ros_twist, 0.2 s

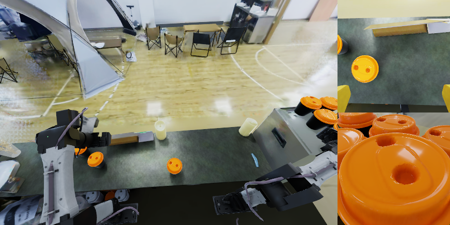R 175 -730 327, 55 -76 -35, -81 -59 0, 72. L 268 358 296, 45 0 -89, 1 -100 0, 94. Camera -61 28 850, 65 -3 -76, -7 -100 -2

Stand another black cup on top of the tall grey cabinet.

right_twist: {linear: {x: -0.002, y: 0.000, z: -0.003}, angular: {x: 0.00, y: 0.00, z: 0.00}}
right_gripper: {position: 0.071}
left_twist: {linear: {x: 0.000, y: 0.000, z: 0.000}, angular: {x: 0.00, y: 0.00, z: 0.00}}
left_gripper: {position: 0.094}
